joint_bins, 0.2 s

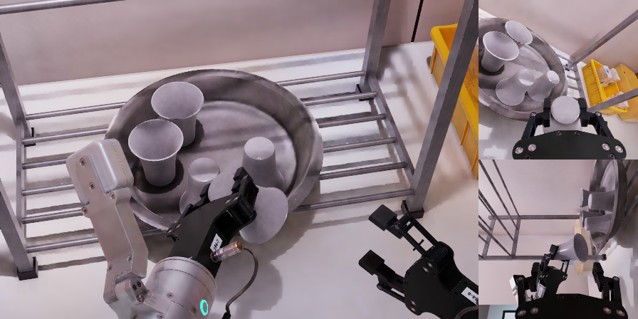R joints -7 43 -16 -120 128 4 -6, 468 -126 185, 82 57 0, 0 0 -100, 69. L joints -29 21 38 -111 -85 17 50, 548 10 195, 86 -40 -31, -13 -77 63, 35. Camera 116 76 782, 62 -12 -78, -18 -98 0

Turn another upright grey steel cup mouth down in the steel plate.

126 123 132 128 125 132 125 255 112 127 138 133 133 145 140 0
